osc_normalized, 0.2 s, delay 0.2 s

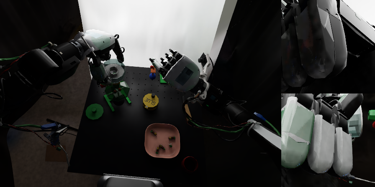R 547 -51 237, 34 78 -53, -1 -56 -83, 30, tips 38 100 70, 40 44 75, 24 75 5, 40 72 -8, 55 71 -20. L 499 89 255, -11 -59 -80, 95 -29 8, 70, tips 15 -120 83, 15 -24 86, 14 -73 18, 31 -74 7, 48 -74 -3. Camera 138 -16 740, 51 3 -86, 7 -100 1

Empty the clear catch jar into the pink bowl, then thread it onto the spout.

[0.000, 0.000, 0.000, 0.000, 0.000, 0.000, 0.25, 0.000, 0.000, 0.000, 0.000, 0.000, 0.000, 0.000, 0.000, 0.000, 0.000, 0.000, 0.000, 0.000, 0.000, 0.000, 0.013, 0.008, -0.016, -0.030, 0.031, 0.028, 0.43, 0.000, 0.000, 0.000, 0.000, 0.000, 0.000, 0.000, 0.000, 0.000, 0.000, 0.000, 0.000, 0.000, 0.000, 0.000]
